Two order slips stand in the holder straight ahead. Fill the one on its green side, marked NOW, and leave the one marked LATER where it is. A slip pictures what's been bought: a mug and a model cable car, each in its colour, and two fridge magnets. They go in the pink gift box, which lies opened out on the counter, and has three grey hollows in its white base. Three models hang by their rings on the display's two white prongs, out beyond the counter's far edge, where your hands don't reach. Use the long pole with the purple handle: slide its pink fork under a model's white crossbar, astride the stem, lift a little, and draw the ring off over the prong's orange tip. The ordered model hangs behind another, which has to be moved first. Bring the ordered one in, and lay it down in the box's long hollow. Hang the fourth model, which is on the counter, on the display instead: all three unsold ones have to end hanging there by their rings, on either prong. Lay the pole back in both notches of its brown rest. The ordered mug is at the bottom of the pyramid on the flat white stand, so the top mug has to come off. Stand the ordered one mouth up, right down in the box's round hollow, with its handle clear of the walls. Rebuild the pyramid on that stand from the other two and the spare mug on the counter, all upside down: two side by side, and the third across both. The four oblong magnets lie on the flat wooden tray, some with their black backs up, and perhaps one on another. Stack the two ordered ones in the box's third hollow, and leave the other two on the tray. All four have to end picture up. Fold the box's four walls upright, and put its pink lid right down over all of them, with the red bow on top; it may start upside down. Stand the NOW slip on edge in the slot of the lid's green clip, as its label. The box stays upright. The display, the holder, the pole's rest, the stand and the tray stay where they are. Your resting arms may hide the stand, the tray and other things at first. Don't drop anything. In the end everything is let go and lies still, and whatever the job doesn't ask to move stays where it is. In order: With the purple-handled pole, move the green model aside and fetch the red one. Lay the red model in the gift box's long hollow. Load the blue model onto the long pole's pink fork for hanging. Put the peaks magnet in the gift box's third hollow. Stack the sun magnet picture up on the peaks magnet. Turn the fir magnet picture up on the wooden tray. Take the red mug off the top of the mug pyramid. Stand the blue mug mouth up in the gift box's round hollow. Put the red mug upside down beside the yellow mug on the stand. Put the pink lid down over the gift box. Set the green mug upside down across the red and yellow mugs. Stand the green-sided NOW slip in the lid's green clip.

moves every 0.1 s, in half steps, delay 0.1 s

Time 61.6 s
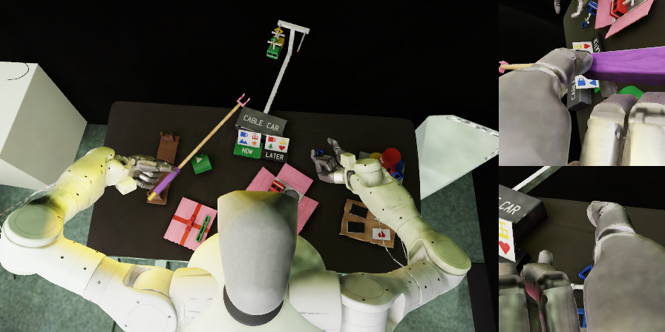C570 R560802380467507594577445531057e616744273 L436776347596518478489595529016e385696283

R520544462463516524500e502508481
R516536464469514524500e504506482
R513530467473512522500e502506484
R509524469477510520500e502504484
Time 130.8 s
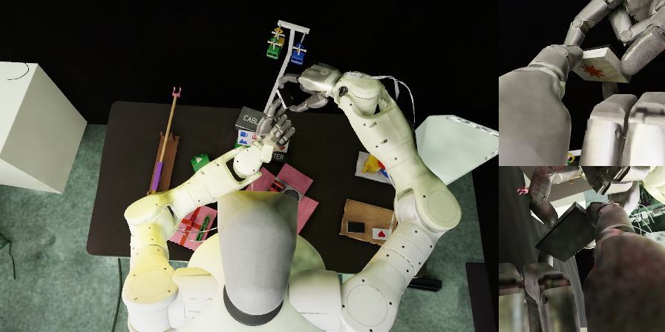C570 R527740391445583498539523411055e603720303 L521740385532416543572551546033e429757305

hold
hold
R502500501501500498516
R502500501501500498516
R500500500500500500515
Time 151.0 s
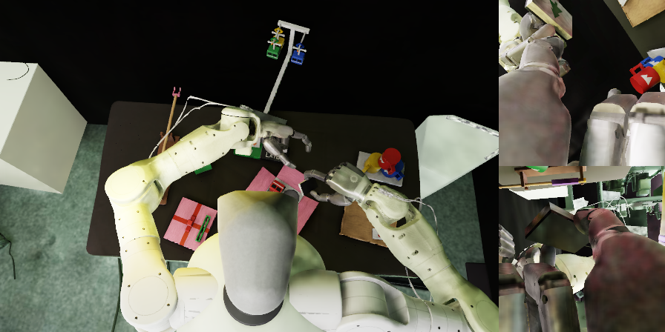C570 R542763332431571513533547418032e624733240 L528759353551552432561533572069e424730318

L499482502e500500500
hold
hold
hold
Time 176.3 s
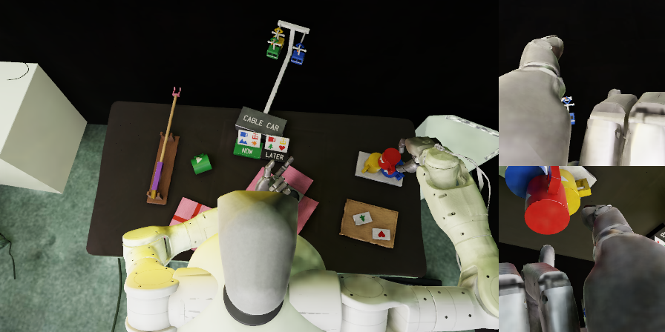C570 R618782358494600498462496407044e627717255 L521777350534418546578552535070e423770287

R504558544496514486500e485538557
R499534530497510490500e489522540
R499510514499504494500e495508516
hold
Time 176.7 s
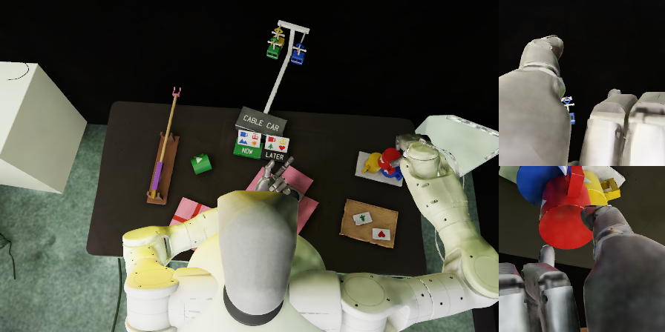C570 R619792365501600495453496412044e625723264 L521777350534418546578552535070e423770287

hold
hold
hold
R500502500500500500530
R498506499500502497530
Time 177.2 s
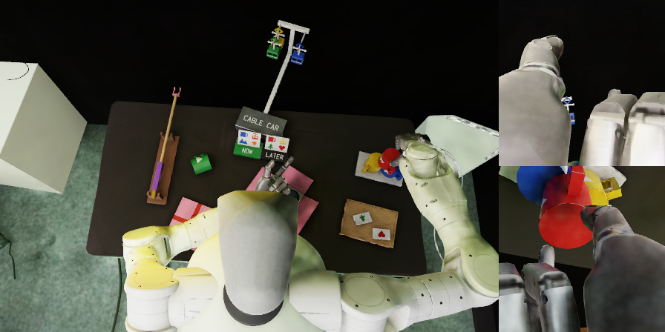C570 R619792365502600495453497412052e625724265 L521777350534418546578552535070e423770287

R498510499500502497515
R498512499
R500512500
R500512500
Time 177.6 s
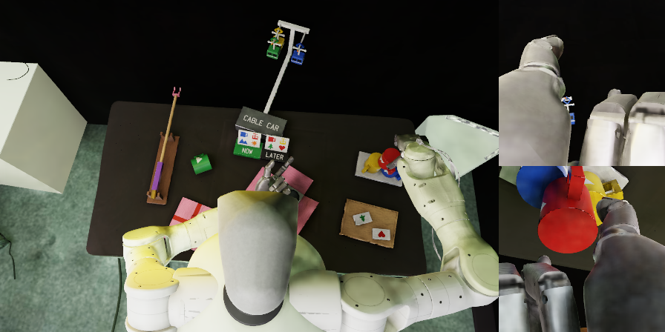C570 R619794365503600495452497412073e625724265 L521777350534418546578552535070e423770287

R500510500
R500508500
R500506500
R500506500
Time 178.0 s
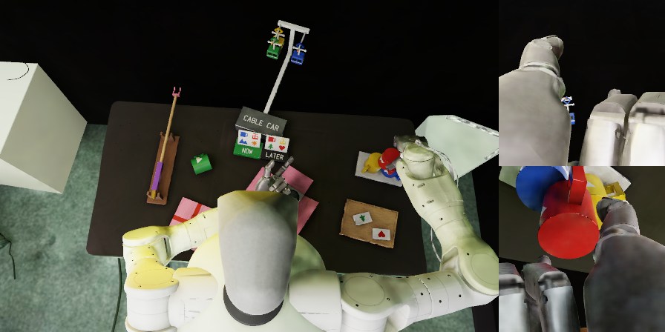C570 R619796365503600495452497412073e625725266 L521777350534418546578552535070e423770287

R498508499
R498508499
R500508500
R499508502
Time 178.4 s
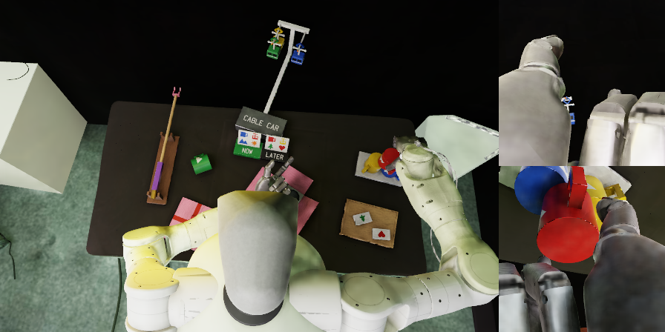C570 R619797365503600495452497412073e625725266 L521777350534418546578552535070e423770287

R497508500
R500508500
R500508500
R498508499
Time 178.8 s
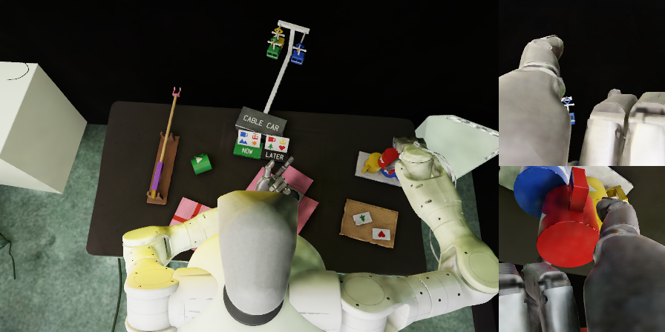C570 R619799365503600495452497412073e624726266 L521777350534418546578552535070e423770287

R500506500
hold
hold
hold
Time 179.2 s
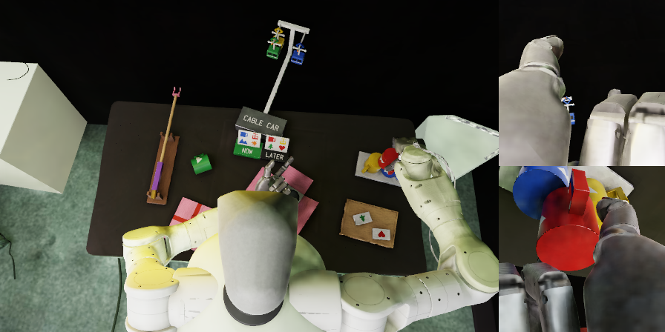C570 R619800365503600495452497412073e624726266 L521777350534418546578552535070e423770287

hold
R498500499500500500460
R500500500500500500460
R500500500500500500460
R500500500500500500460
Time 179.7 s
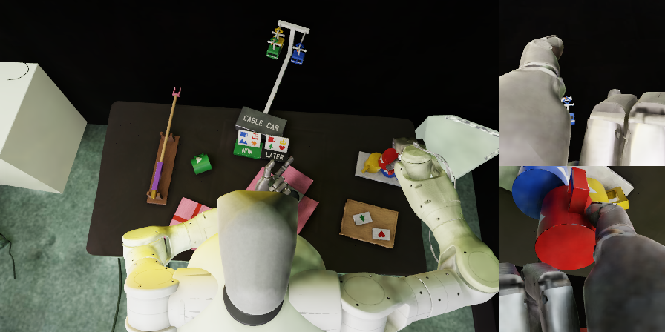C570 R619800365503600495452497412055e624726266 L521777350534418546578552535070e423770287

R500500500500500500460
R500488500
R500478500
R502472501
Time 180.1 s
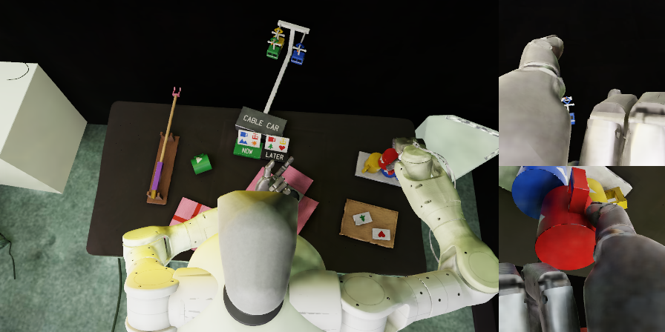C570 R619798365503600495453497412055e624726266 L521777350534418546578552535070e423770287

R500474500
R500484500
R502494501
hold
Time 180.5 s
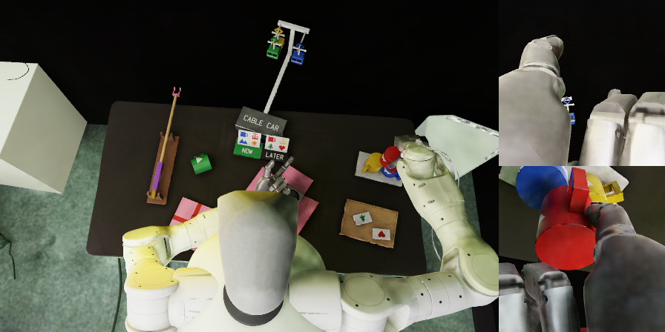C570 R619794365503600495453497412055e625725266 L521777350534418546578552535070e423770287

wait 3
R498500509e498506506
R491502531504500498490e490520523
R480506558507502498490e479538542
R469512578510504497490e464554558
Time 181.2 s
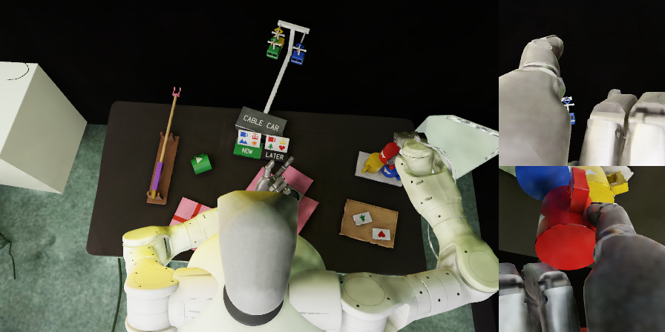C570 R618794370504600497452499412055e623728269 L521777350534418546578552535070e423770287

R459520587508508499490e451566568
R447530583504510501490e437570573
R437542573502510504490e427570567
R432552556499512504490e419566561
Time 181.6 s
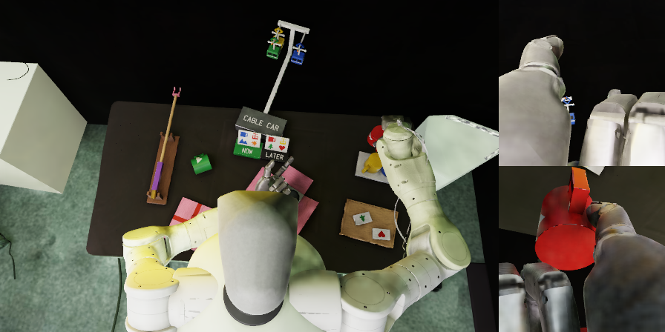C570 R610799388505600502446504416055e612741282 L521777350534418546578552535070e423770287

R428560540493512505490e419556551
R432558525492510507490e426544541
R444546512492508507490e443532526
R463530504495504503490e463520514
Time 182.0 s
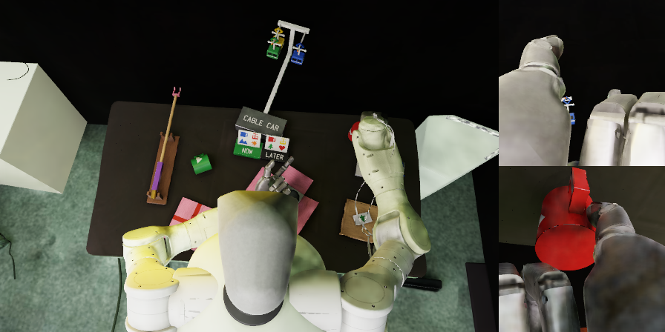C570 R596811395501600497439499420055e597751292 L521777350534418546578552535070e423770287

R484512500e486506504
R498504499
hold
hold
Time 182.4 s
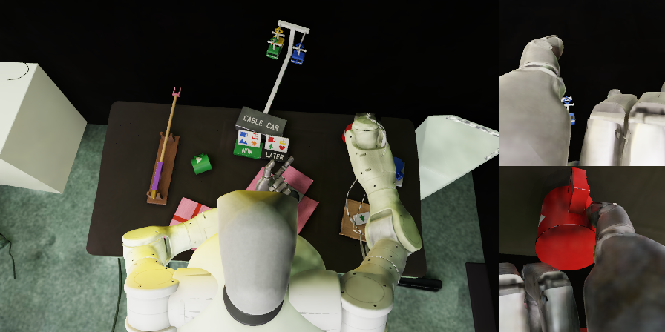C570 R593813396500600496439497421055e593754294 L521777350534418546578552535070e423770287

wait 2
R500504500
R500508500
R500508500
R500508500
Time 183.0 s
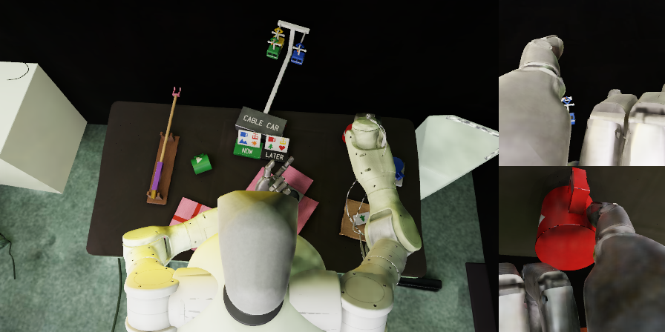C570 R593814396500600496438497421055e593754294 L521777350534418546578552535070e423770287

R498508499
R498508499
R500506500
R500506500
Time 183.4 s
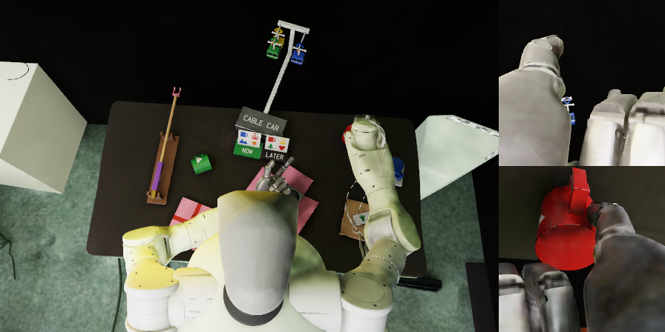C570 R593816395500600496438497421055e593754294 L521777350534418546578552535070e423770287

R499506502
R500508500
R500506500
R500508500
